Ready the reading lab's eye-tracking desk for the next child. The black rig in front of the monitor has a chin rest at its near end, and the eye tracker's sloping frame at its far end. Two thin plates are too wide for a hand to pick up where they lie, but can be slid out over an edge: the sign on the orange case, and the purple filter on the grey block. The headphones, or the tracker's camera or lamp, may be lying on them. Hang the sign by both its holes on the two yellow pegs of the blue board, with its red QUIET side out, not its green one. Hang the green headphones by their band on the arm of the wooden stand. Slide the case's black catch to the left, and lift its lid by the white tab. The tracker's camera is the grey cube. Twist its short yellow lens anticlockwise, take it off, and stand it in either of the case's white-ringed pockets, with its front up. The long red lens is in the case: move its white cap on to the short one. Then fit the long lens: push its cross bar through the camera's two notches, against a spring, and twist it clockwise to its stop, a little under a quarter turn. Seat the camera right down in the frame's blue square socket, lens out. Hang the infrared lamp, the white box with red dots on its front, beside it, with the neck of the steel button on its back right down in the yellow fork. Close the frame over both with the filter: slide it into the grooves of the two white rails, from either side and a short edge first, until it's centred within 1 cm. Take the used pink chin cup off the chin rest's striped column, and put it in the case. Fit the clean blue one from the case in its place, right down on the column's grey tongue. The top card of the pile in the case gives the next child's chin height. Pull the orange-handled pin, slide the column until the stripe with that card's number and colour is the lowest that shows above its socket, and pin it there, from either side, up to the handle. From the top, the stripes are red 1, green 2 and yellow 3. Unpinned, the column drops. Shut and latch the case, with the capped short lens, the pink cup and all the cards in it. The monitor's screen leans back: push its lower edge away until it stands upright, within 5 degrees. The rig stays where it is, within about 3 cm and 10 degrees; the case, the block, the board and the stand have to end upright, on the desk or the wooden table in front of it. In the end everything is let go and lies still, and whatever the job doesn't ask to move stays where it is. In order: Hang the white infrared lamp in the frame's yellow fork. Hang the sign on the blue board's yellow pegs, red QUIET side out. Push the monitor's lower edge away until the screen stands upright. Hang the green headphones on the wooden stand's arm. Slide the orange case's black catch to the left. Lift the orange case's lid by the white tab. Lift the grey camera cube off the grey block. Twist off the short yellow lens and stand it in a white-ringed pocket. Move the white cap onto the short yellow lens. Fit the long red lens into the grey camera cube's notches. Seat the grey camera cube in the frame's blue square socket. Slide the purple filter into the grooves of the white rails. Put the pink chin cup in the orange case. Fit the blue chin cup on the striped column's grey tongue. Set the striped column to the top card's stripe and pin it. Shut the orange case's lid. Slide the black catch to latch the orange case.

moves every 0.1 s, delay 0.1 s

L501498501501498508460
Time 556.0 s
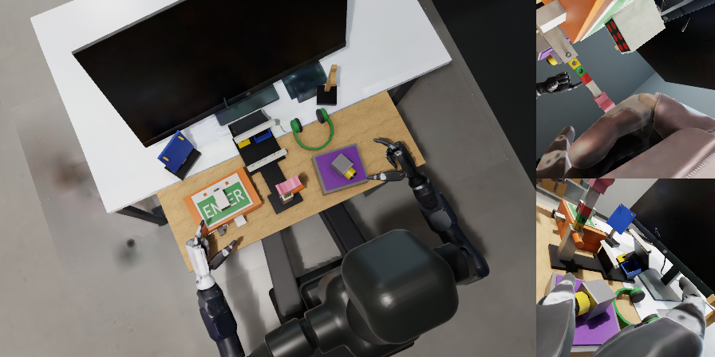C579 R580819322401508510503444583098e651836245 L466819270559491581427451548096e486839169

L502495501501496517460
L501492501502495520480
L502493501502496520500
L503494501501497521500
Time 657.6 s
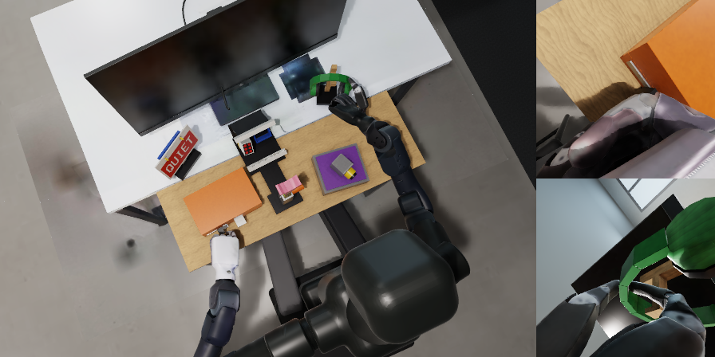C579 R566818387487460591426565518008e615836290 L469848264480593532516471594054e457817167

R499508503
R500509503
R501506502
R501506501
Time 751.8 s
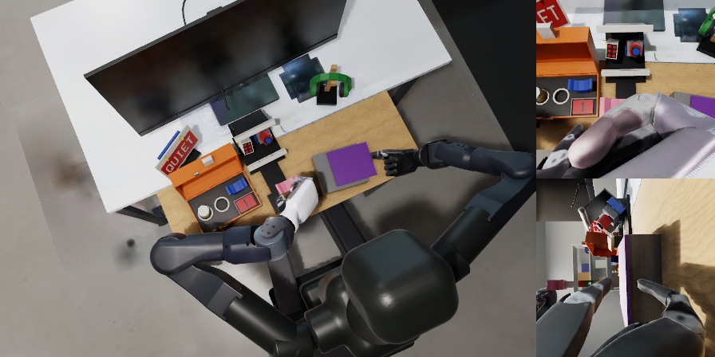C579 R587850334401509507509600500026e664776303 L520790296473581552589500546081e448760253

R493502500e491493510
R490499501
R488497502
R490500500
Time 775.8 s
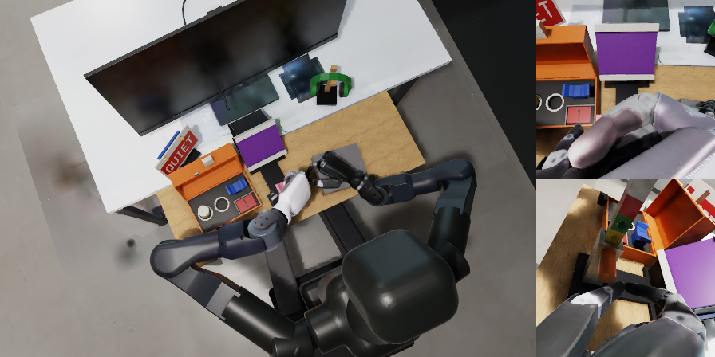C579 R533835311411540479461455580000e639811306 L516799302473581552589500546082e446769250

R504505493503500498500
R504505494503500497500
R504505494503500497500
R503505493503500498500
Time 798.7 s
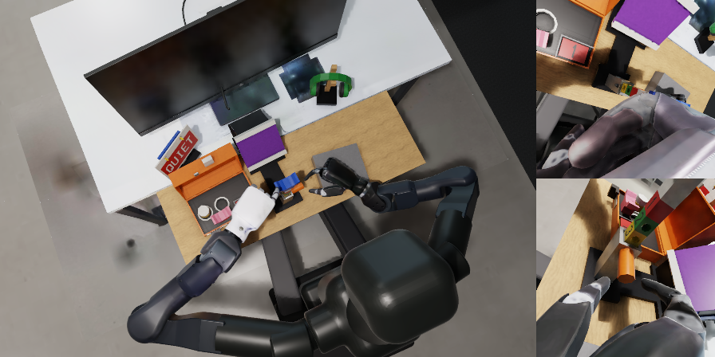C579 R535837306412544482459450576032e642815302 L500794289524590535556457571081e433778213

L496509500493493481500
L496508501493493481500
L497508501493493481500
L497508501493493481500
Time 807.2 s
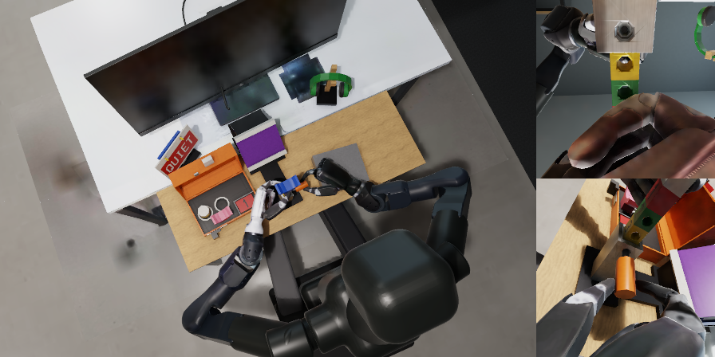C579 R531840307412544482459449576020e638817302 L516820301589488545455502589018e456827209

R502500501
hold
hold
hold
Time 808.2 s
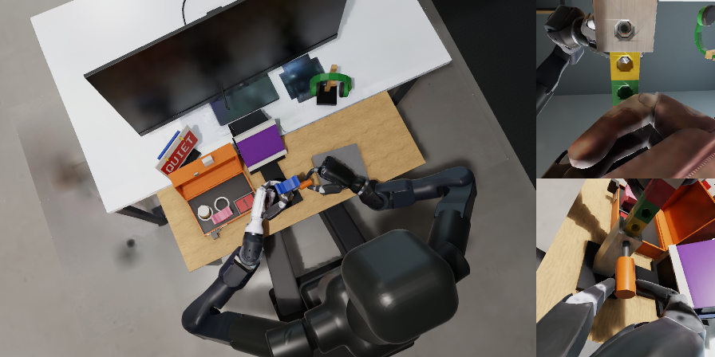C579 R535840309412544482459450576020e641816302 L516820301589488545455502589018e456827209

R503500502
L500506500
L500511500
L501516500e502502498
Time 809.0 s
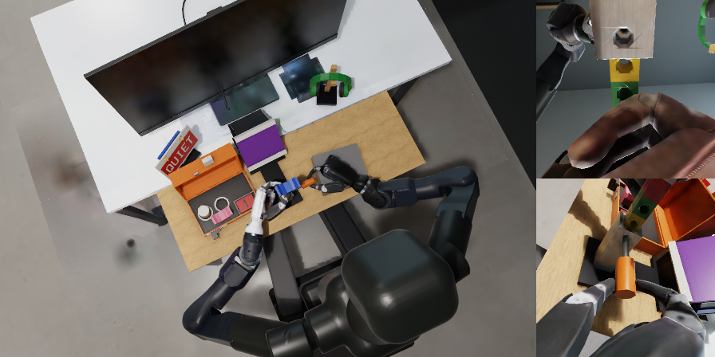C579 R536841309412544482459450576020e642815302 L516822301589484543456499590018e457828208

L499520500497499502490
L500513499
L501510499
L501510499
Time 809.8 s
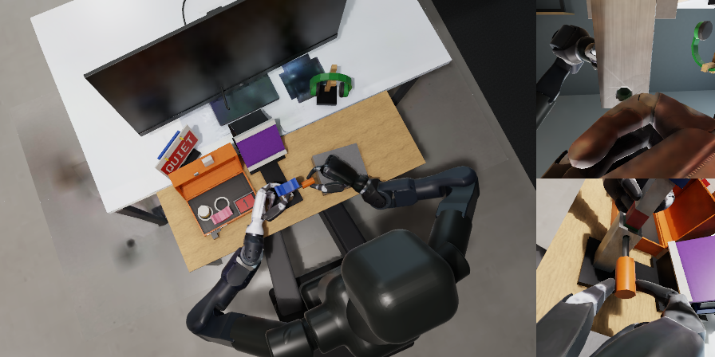C579 R536841309412544482459450576020e642815302 L516830301588487545455502589018e459830208

L500504499
L500504499
L501503499
L501502499
hold
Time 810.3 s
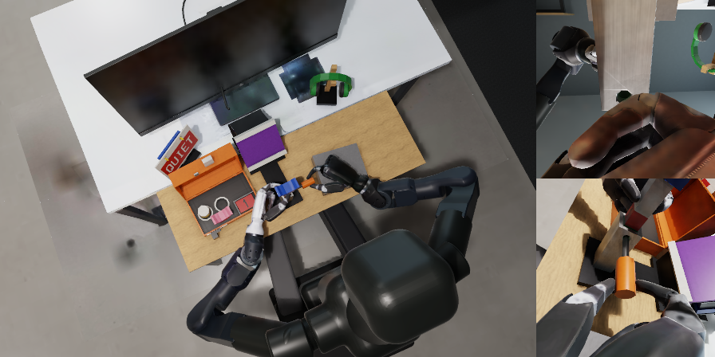C579 R536841309412544482459450576020e642815302 L516830301588487545455502589018e459830207

hold
L500502500
hold
R498500499
R495500497
R494500496
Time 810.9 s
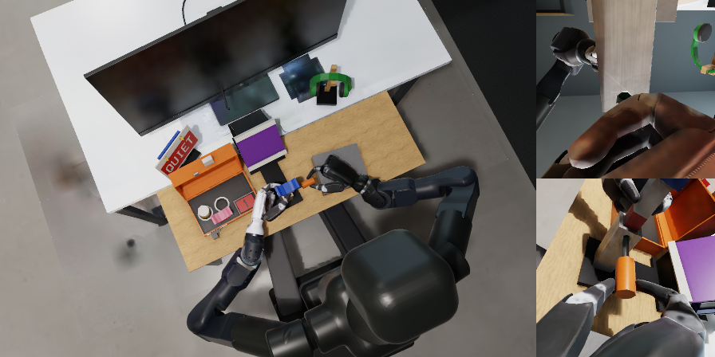C579 R536841309412544482459450576020e642815302 L516831301588487545455502589018e459830207

R493500496
R492501495
R491501495
R494501496
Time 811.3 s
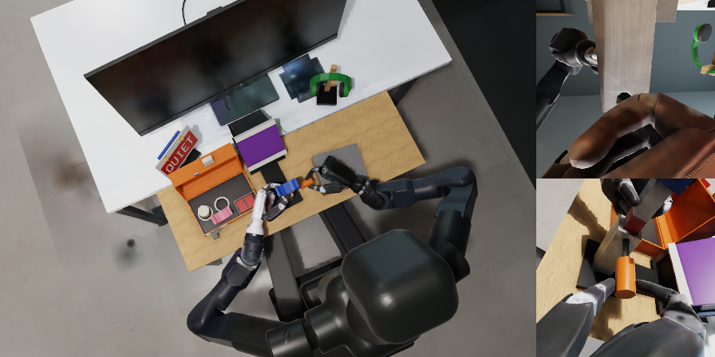C579 R534840309412544482459450576020e641816302 L516831301589488545455502589018e459830207

R496501497
R497501498
R498501498
R498501499
R498501498
R498501499
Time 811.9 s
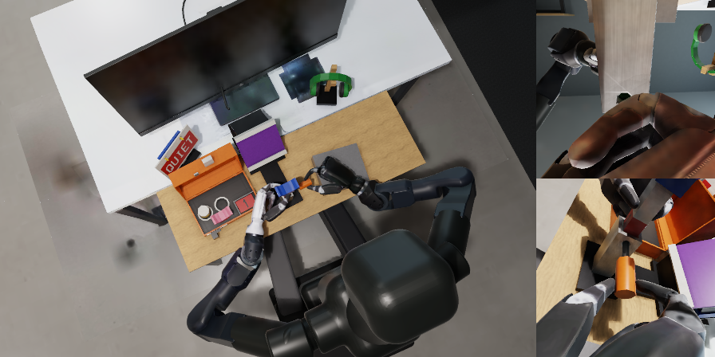C579 R534841308412544482459450576020e640816302 L516831301589488545455502589018e459830207

R498500499
hold
hold
hold
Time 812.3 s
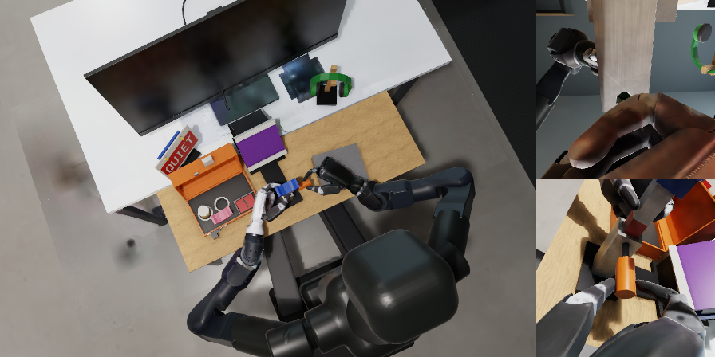C579 R533841308412544482459450576020e640817302 L516831301589487545455502589018e459830207

R497500498
R493500496
R491500495
R492500495
R493500496
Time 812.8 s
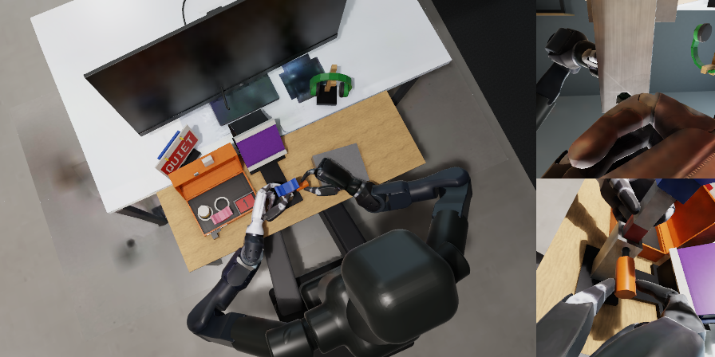C579 R531841307412544482459450576020e638818302 L516831301589487545455502589018e459830207

R493500496
R493500496
R493500496
R493500496
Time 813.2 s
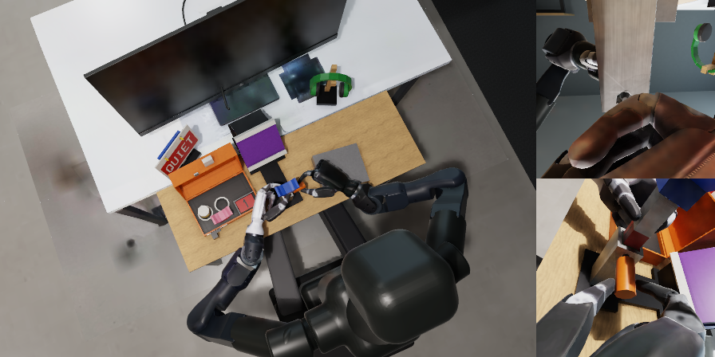C579 R528841306412544482459450576020e636819302 L516831301589487545455502589018e459830207

R495500497
R498500499
R498500499
R498500499
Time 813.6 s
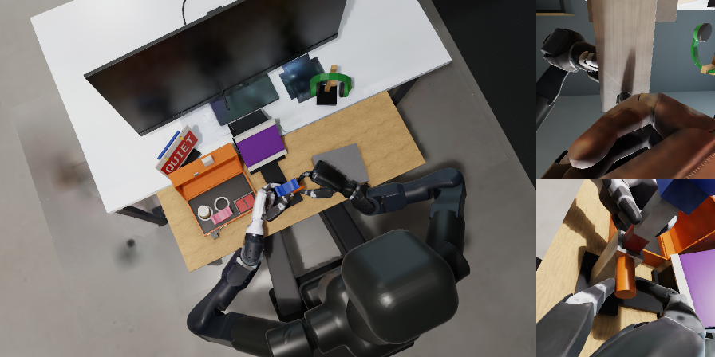C579 R527841305412544483459449576020e635820302 L516831301589487545455502589018e459830207

R498500498
R498500498
R498500498
R498500498
R498500498
R498500498
R498499498
R498499498
R498500499
hold
R498500498
R499499499500500500525 L500500500500500500540
R500500500500500500525 L500500500500500500540
R499500500500500500513 L500500500500500500530
R501501500500500500505 L500500500500500500513
L500500500500500500506
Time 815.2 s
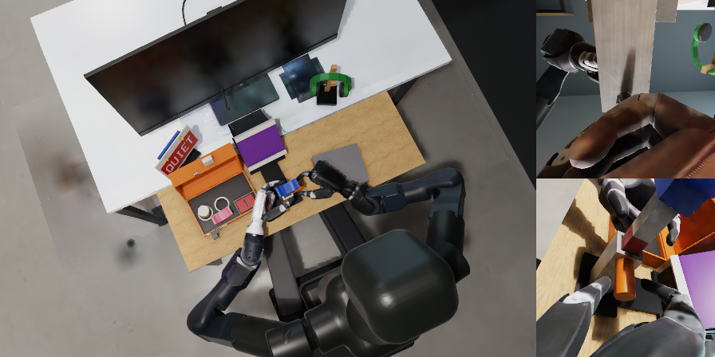C579 R527840305412544483460449576032e634820302 L516831301589487545455502589051e459830207

hold
R505498501 L496501498
R509496502 L493501496
R519490504 L481503490
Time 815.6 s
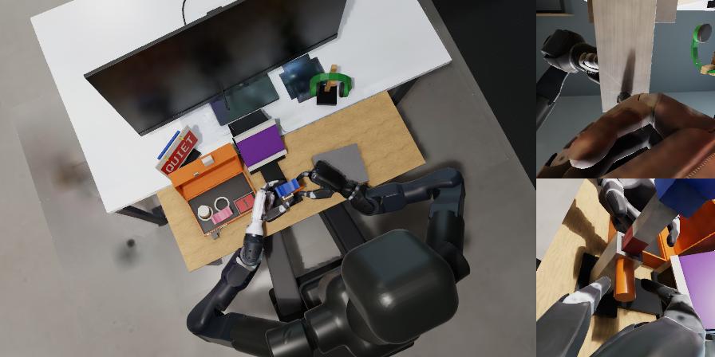C579 R527840305412544482459449576032e635819302 L515831301589488545455502589053e459830206

R530486507 L471504484
R524491507 L476505489
R528488514498502504500 L475488498499500507500
R536480519495502509500 L472469505500502512500e475471500
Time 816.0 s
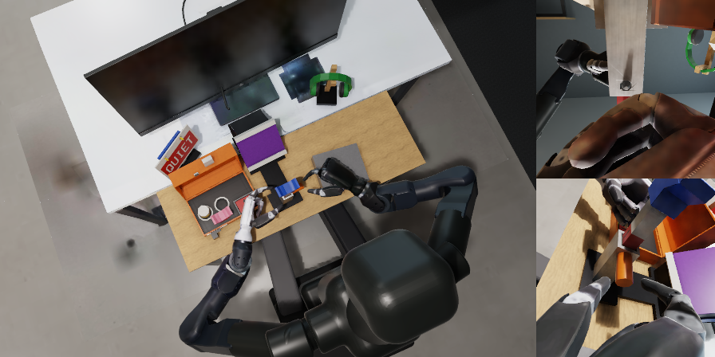C579 R534835306411543481460449576032e642814302 L507833296589490545455502589053e454825201

R540480524496504508500 L471459510503502515500e473467505
R537485524497505506500e531485487 L475460513503501515500
R533485520496504507500e526488486 L481464512502502514500
R534486518496504507500 L480464512502503514500
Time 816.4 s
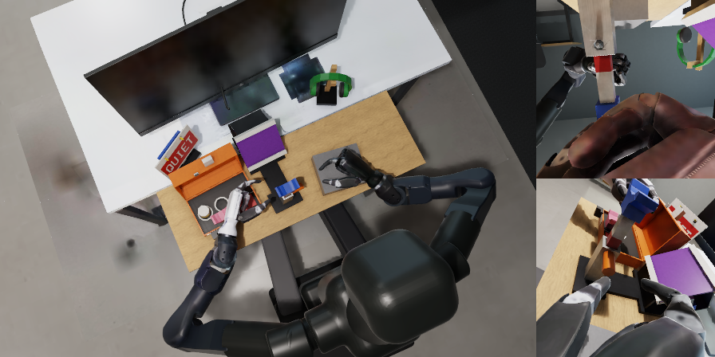C579 R546826313406528482469449580032e652808299 L497820300590506542458493590053e445814203

R535487518497504506500 L477465513503503515500
R533486518497505506500 L477467513503503514500
R534486516498506505500e523489483 L474473513503502514500
R536485514499506505500e524491479 L470480514502502514500
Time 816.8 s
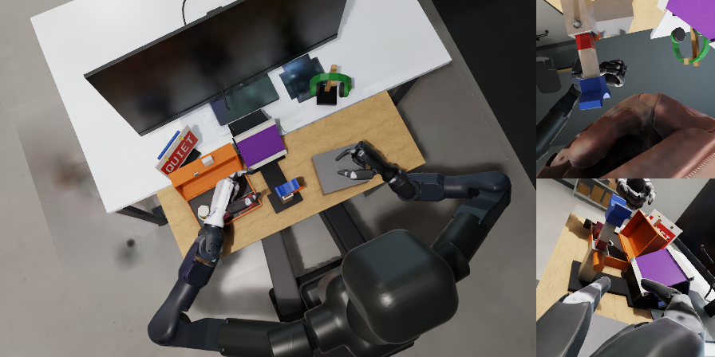C579 R557819318403517485478450584032e660804295 L490809304590521538465484592053e438802207

R536488512498506505500 L470483513501502514500
R537492508499507503500 L467491513500501514500
R539491507501509502500 L466498513499500514500
R539491506502509501500 L465504512498498513500
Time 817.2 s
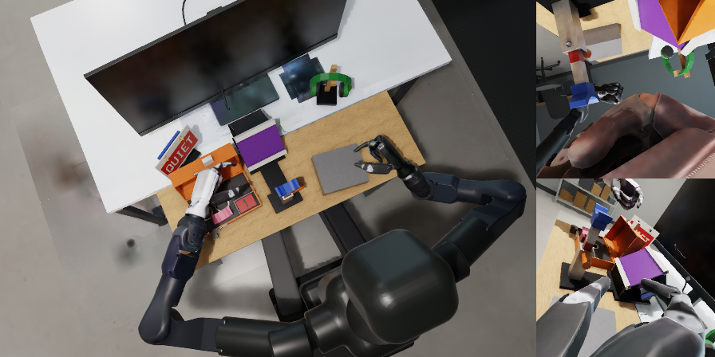C579 R570813323401510493489448585032e667802287 L478806308585539535471478593053e435793210

R538495501501509501500 L468509511497498512500
R538498499500510501500 L468513510497498511500
R535499497500509501500 L470514510497498510500
R525499497500507501500e504516459 L479509507497499507500
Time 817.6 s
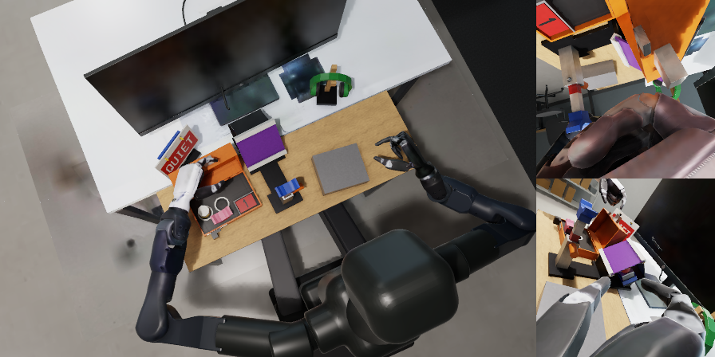C579 R583809325401510505499444583032e674806271 L464811312576554536472478593053e434789212

R513502497499504502500 L484507506498499506500
R504503497 L485507506498499506500
R501501498 L487507506498499505500
L490505505499500504500
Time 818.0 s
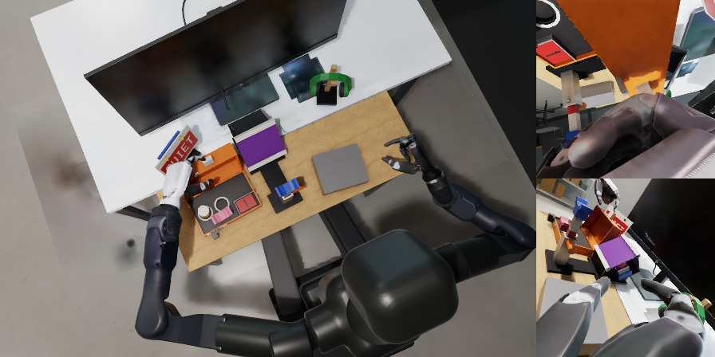C579 R588809325401508510504445583032e674810262 L456814314570562535471479594053e434787214

Re497507493 L493503504499500503500
Re496509491 L494503503499500503500
L495503503
L495503503499500502500
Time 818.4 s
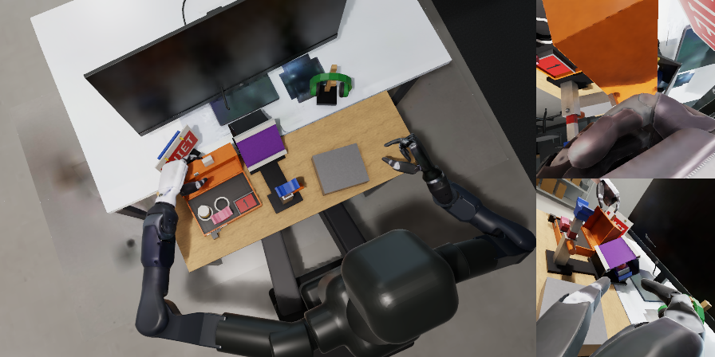C579 R587809324401508509503444583032e673812260 L453816315567566535471479594053e434787215

L495503503499500503500
L495502503
Re495510491 L498501502
Re495509492
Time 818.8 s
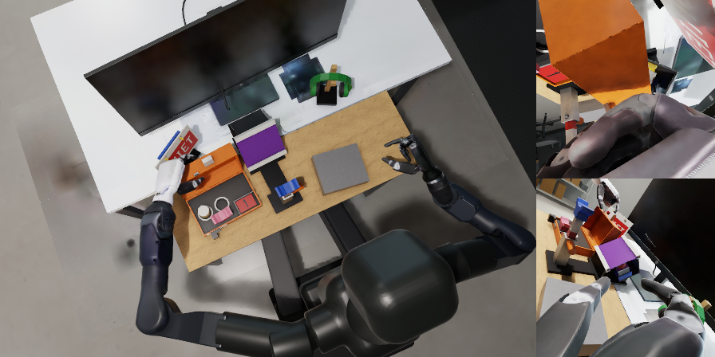C579 R587809324401508509503444583032e673813260 L450817316564568535471480594053e434787216

L502500501
L502500501
L502500501
hold
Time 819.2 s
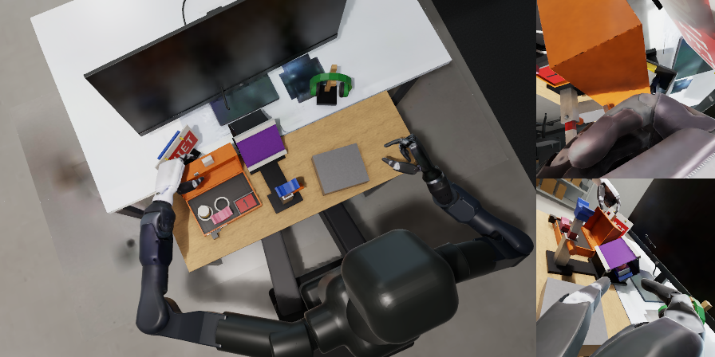C579 R588809324401508509503444583032e672814258 L450817316564568534472480594053e434787216

hold
hold
hold
hold
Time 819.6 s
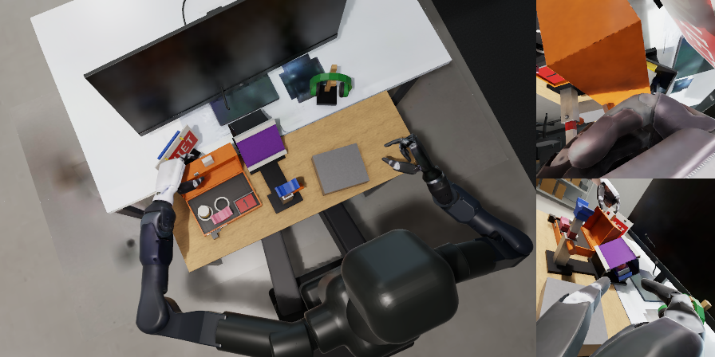C579 R588809324401508509503444583032e672815258 L450817316565568534472479594053e435787216

L504504502
L509508503500500501500
L512511504
L512512504
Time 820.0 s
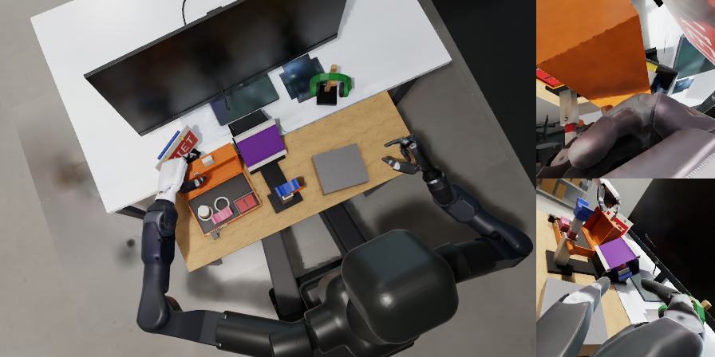C579 R588809324401508509503444583032e672815258 L452819317564569534473479594053e435788217

L509507500
L506502495500499501500
L504498493
L502498492501498502500
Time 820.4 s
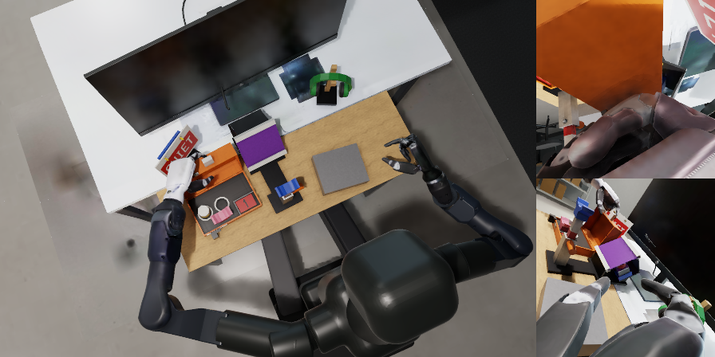C579 R588809324401508509503444583032e672815258 L457821317564569534474478594053e435789217

L506496482503497506500
L512495472505496510500
L517498464506496510500
L519502462505496509500
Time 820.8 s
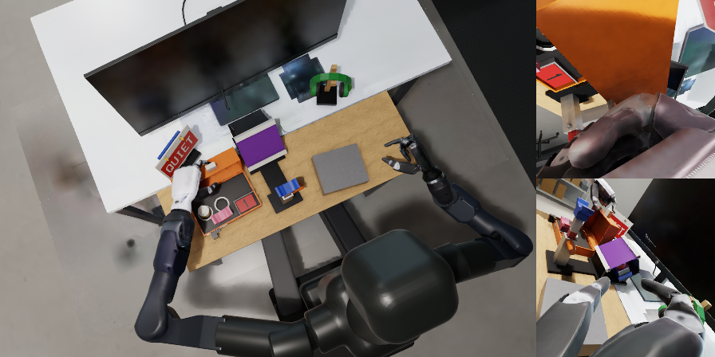C579 R588809324401508509503444583032e672815258 L461819311555573541472470591053e434788210

L513504474502498505500
L512508474
L513510471
L512510475499500500500
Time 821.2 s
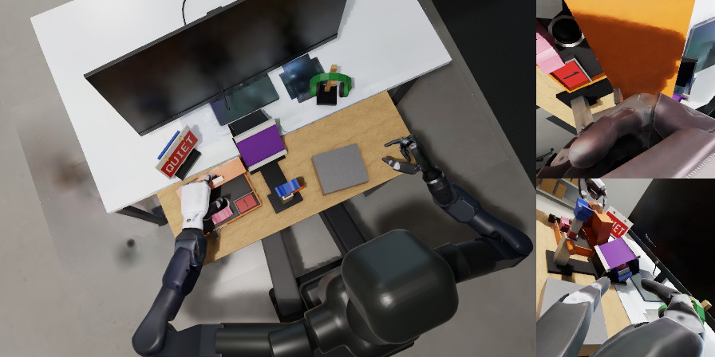C579 R588809324401508509503444583032e672815258 L466819301549574546472463589054e433787201

L512513474
L514516470
L512515474
L512519475
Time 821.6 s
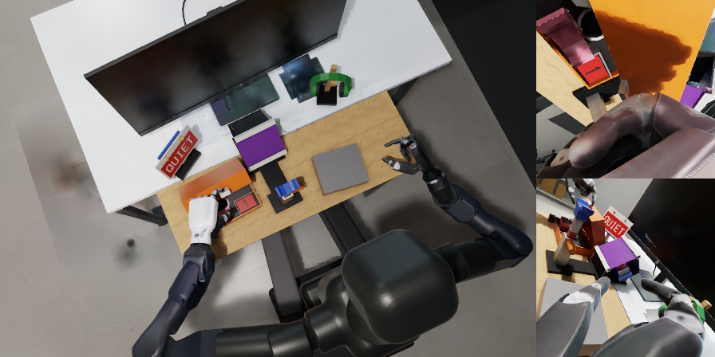C579 R588809324401508509503444583032e672815258 L471822291549574547472462588054e434787195

L512523473
L510521477
L510525477497499499500
L510527477
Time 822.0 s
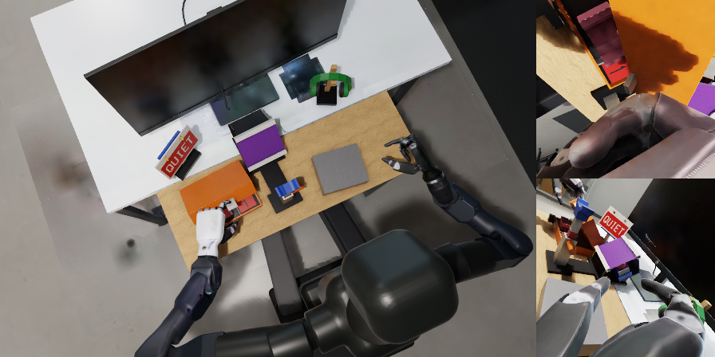C579 R588809324401508509503444583032e672815258 L475828284549573547473462588054e435789190

L510532476497499499500
L509533479496499499500
L508531482497499499500
L506530485
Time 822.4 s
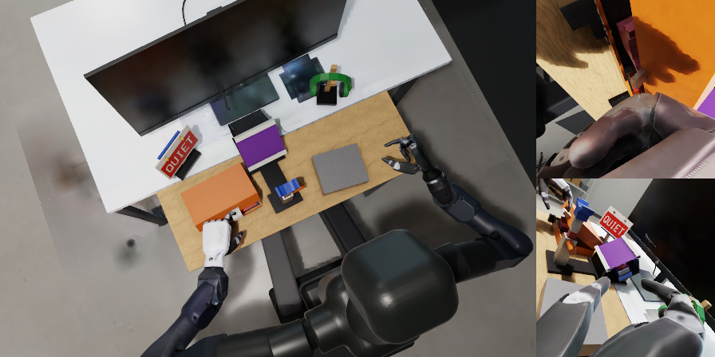C579 R588809324401508509503444583032e672815258 L478837277548574547473462588054e437793186

L504528488
L503525490
L502522492e509517491
L502521493e510518490
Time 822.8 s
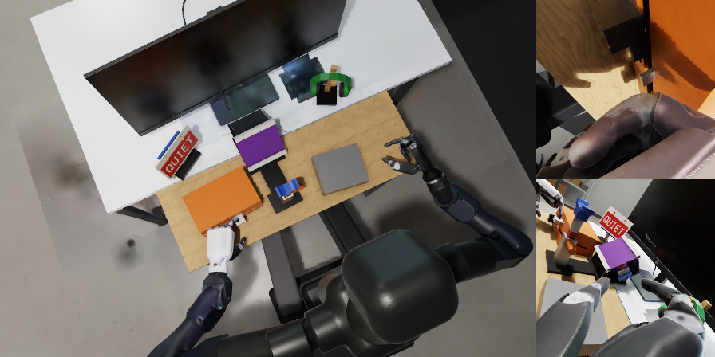C579 R588809324401508509503444583032e672815258 L480846273548575546473463589054e439798184

L502516495
L501510496
L495491494499497497500
L491474492500495496500
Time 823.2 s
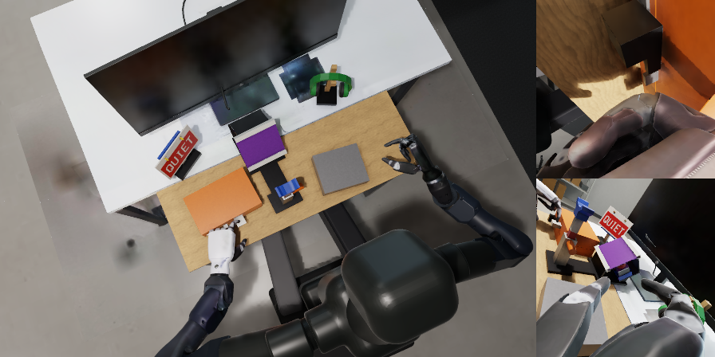C579 R588809324401508509503444583032e672815258 L480849272548574547471463588054e441801181

L480470488503490494500
L471474485505486492500e504482470
L478490485502489494500e505490476
L478495484502489492500
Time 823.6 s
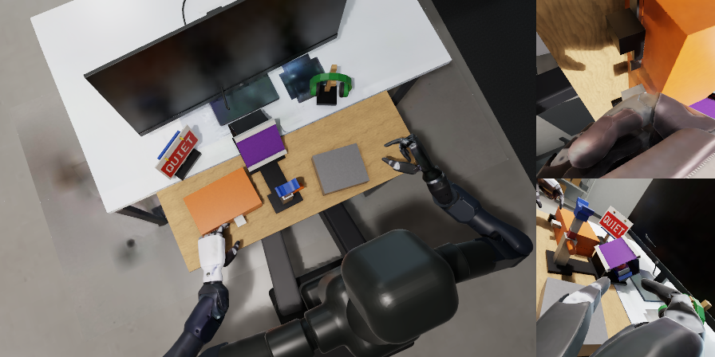C579 R588809324401508509503444583032e672815258 L473839269548567556457462582054e441796174

L472491485504486489500
L463497487506485489500
L461506490506486489500
L474509493503490493500
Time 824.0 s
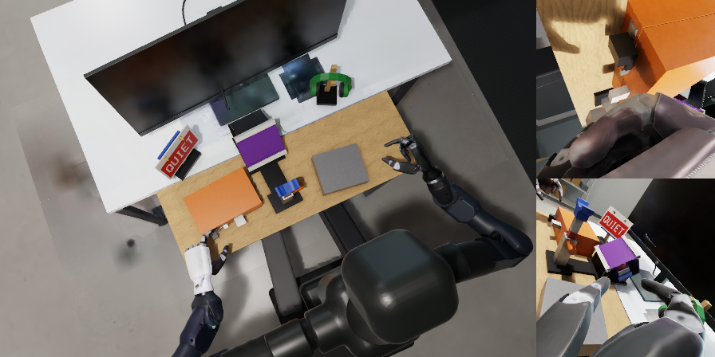C579 R588809324401508509503444583032e672815258 L463836264547554569438464570054e443793168

L477512498503492494500
L474515502506492491500
L469519503506491492500
L482512501503494495500
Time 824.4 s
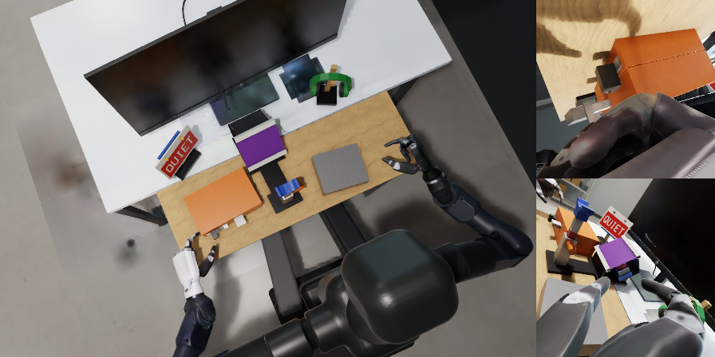C579 R588809324401508509503444583032e672815258 L453841264545545577428467561054e445797167

L486509502503495496500
L485508504504496495500e508517500
L483510503504495496500e509518500
L487508502503496496500
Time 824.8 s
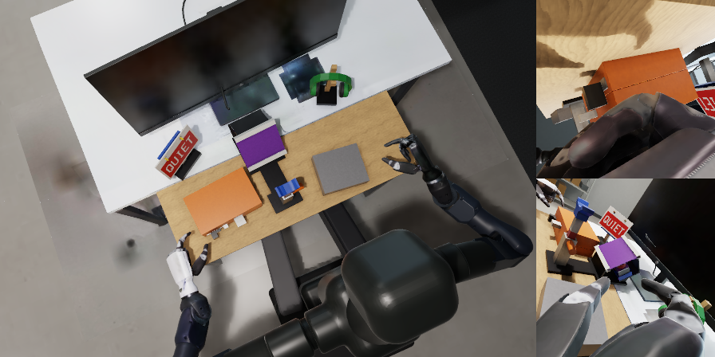C579 R588809324401508509503444583032e672815258 L447845265543538582423469555054e447802167

L490508501502497496500
L491505501502497498500
L492504502502497498500
L492503502502497498500
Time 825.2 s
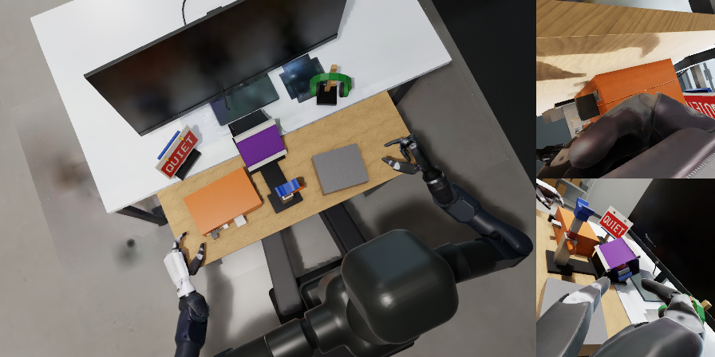C579 R588809324401508509503444583032e672815258 L444848265542535584420470552054e449807168

L491503502502497498500e507511499
L492503502502498498500e508512499
L495502500
L497502499
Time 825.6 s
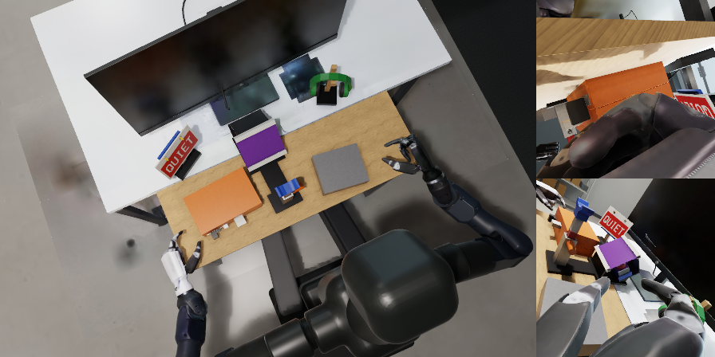C579 R588809324401508509503444583033e672815258 L441849266540531586418471549054e451810168

hold
hold
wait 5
L502502504500497499533
L503504508500495499533
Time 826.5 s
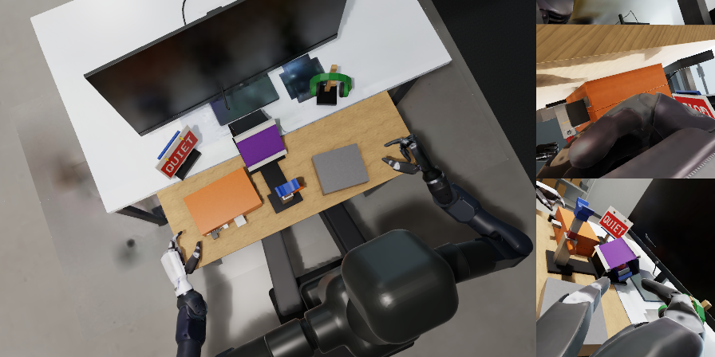C579 R588809324401508509503444583033e672815258 L441850266540531586417471548062e452811168

L505505511500494499515
L505504512500494500500
L506502509501496500500
L506500506e507509501
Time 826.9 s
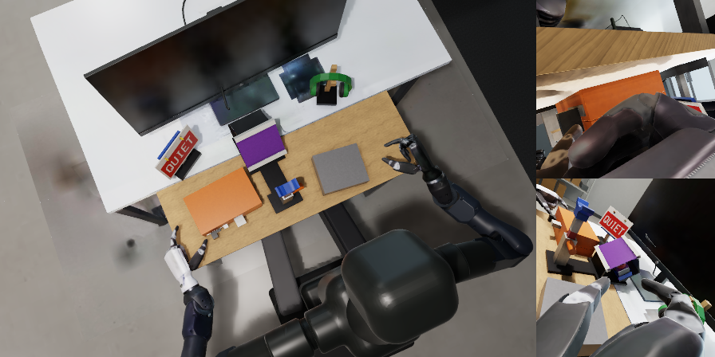C579 R588809324401508509503444583033e672815258 L442852269533531589414472542085e454815170

L506499504
L505499504
L509501505
L511501506
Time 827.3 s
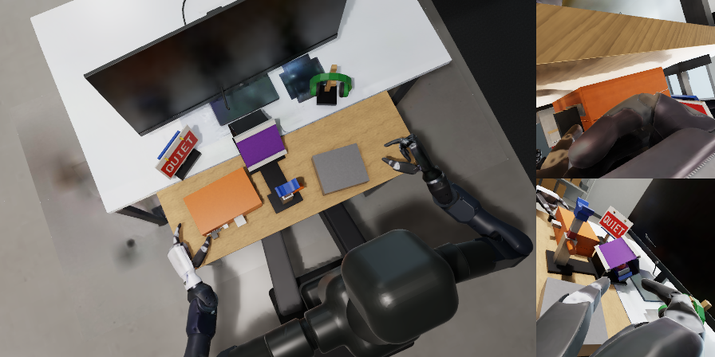C579 R588809324401508509503444583033e672815258 L444852271533530590413472541085e455817170

L510500506
L509499506
L509499505
L509499505
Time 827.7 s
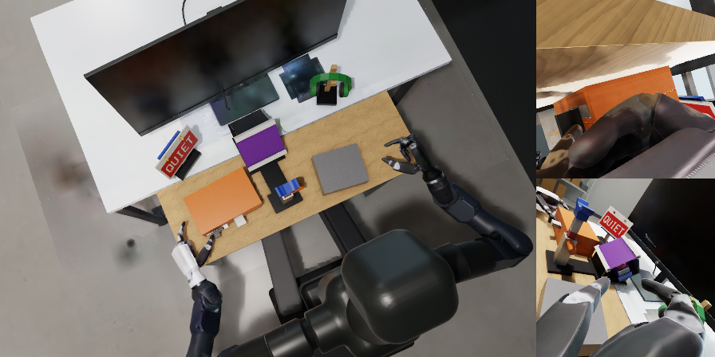C579 R588809324401508509503444583033e672815258 L447852273532531590413472541085e456819171

L509499505
L508499505
L507499504
L505499503
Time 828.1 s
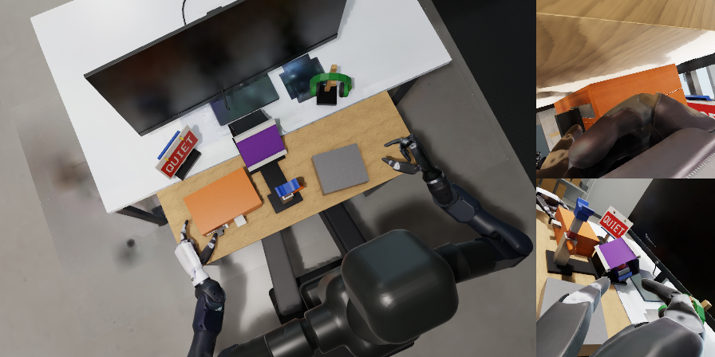C579 R588809324401508509503444583033e672815258 L449852274532531590413472541085e457820172

L504499502
L503499502
L503499502
L503499502
L502499501
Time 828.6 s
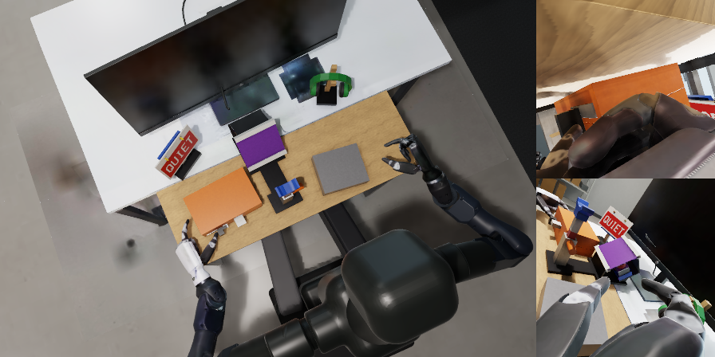C579 R588809324401508509503444583033e672815258 L450852274532531590413472541085e457820172

hold
hold
hold
R500500500500500500540 L493496491
R500500500500500500540 L487493481
